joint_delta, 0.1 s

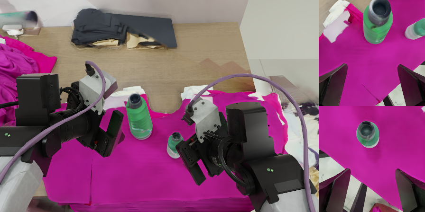R joints 10 52 41 -38 -21 -21, 226 -101 141, 53 46 -71, 64 -77 -2, 76. L joints -1 64 53 -36 31 26, 286 109 183, 57 -53 -63, -66 -75 4, 87. Camera 1 -10 726, 52 -1 -85, -3 -100 -1

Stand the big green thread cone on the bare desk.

R508487489538471489499 L496488500518521510500
